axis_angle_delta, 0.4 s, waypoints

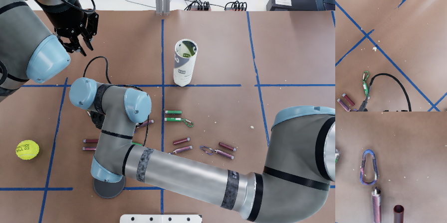R 467 60 42, 15 -40 -90, 93 35 0, 12. L 560 196 301, -1 0 -100, 72 -69 0, 22. Camera 186 -20 795, 35 -1 -94, -2 -100 1

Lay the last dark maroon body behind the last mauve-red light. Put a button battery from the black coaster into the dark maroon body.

right position: 0.0 0.1 -1.9; rotation: -0.02 0.01 -1.00 1.6; gripper: 0.0
left position: 0.0 0.0 0.0; gripper: 2.3
